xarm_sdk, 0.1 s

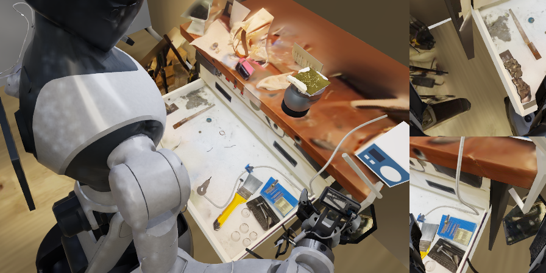R 359 -445 323, 89 37 -27, 37 -93 -3, 121. L 251 451 339, 74 -31 -60, -37 -93 2, 121. Camera -25 -457 933, 32 47 -82, 83 -56 0
right.set_servo_cartesian([358.5, -445.5, 322.6, -173.4, -74.4, 15.7])
right.set_gripper_position(850)
left.set_servo_cartesian([250.9, 450.7, 339.4, 178.4, -53.3, -20.6])
left.set_gripper_position(850)

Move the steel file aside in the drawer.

left.set_servo_cartesian([252.8, 441.2, 335.7, 178.5, -53.2, -22.4])
